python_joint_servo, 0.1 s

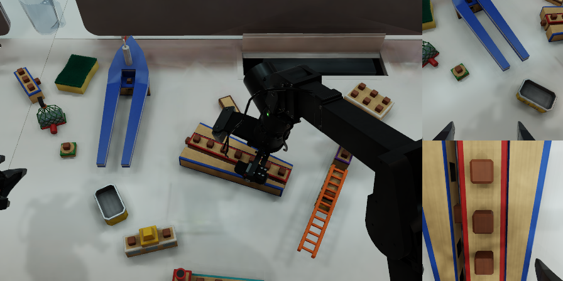R joints 25 128 109 -61 -5 -41, 418 -87 45, 6 15 -99, 92 -39 0, 87. L joints 25 63 50 -39 39 40, 306 322 188, 67 -37 -64, -48 -88 1, 47. Camera -3 -8 719, 57 2 -82, 3 -100 0
right.servo_j([0.434, 2.235, 1.894, -1.061, -0.087, -0.724])
right.gripper.move(0.087)
left.servo_j([0.428, 1.100, 0.881, -0.672, 0.684, 0.690])
left.gripper.move(0.047)

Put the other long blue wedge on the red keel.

right.servo_j([0.439, 2.253, 1.885, -1.024, -0.089, -0.716])
right.gripper.move(0.088)
